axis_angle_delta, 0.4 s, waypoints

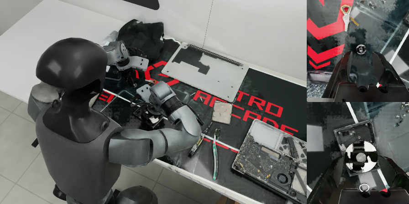R 256 -57 21, 13 25 -96, 88 -47 0, 64. L 358 84 32, 8 -28 -96, -96 -30 0, 36. Camera -205 -305 864, 50 26 -82, 47 -88 0

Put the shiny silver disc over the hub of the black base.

right position: 0.0 0.0 0.0; rotation: 0.78 0.53 -0.34 0.5; gripper: 7.7
left position: -0.1 0.0 0.0; rotation: -0.36 -0.81 -0.47 0.1; gripper: 3.6
